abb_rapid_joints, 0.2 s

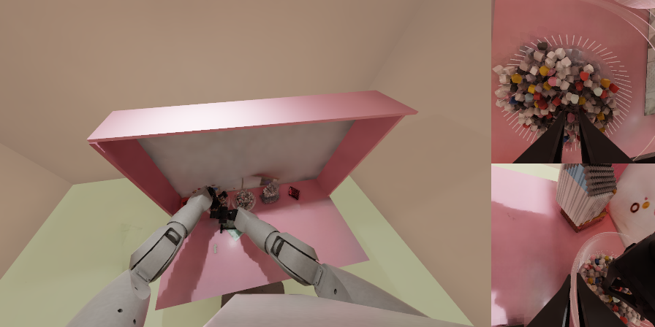R joints -28 9 60 25 15 18 20, 513 272 64, 22 79 -57, 94 -3 33, 7. L joints 29 23 -44 -42 -19 29 49, 592 275 36, 4 -9 -99, -87 -50 1, 17. Torso joints -30. Base. Camera 159 59 1003, 66 0 -75, 0 -100 0
T_ROB_R: MoveAbsJ [-28.4,9.1,59.7,25.0,15.3,18.2,20.0], vmax, fine, tool0;
T_ROB_R: g_MoveTo 7.3;
T_ROB_L: MoveAbsJ [28.9,23.0,-43.9,-41.9,-18.6,28.8,49.0], vmax, fine, tool0;
T_ROB_L: g_MoveTo 17.3;
Set_torso [-30.0];
Set_base [0.0,0.0,0.0];

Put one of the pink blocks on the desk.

T_ROB_R: MoveAbsJ [-28.4,9.0,59.8,25.4,15.4,17.2,20.4], vmax, fine, tool0;
T_ROB_R: g_MoveTo 1.9;
T_ROB_L: MoveAbsJ [28.9,23.0,-43.9,-41.8,-18.6,28.7,48.7], vmax, fine, tool0;
T_ROB_L: g_MoveTo 11.8;
Set_base [-0.2,0.1,0.0];
